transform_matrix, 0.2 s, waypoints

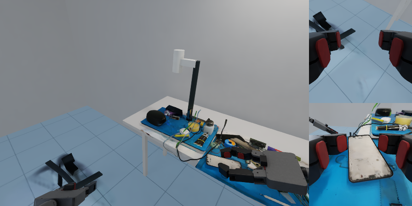R 649 -343 39, 47 83 -30, 87 -49 0, 56. L 709 413 -241, 75 0 -66, 0 -100 0, 106. Base. Camera 128 0 612, 90 -1 -44, -1 -100 2
right matrix: 0.150 0.870 0.470 0.649 0.259 -0.493 0.830 -0.343 0.954 -0.003 -0.299 0.039; gripper: 0.056
left matrix: 0.664 -0.002 0.748 0.709 -0.005 -1.000 0.001 0.413 0.748 -0.004 -0.664 -0.241; gripper: 0.106
base: 0.000 0.000 0.000

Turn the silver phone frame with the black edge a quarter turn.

right matrix: 0.150 0.870 0.470 0.649 0.259 -0.494 0.830 -0.343 0.954 -0.003 -0.299 0.039
left matrix: 0.663 -0.002 0.749 0.709 -0.004 -1.000 0.001 0.413 0.749 -0.004 -0.663 -0.241
base: 0.000 0.000 0.001
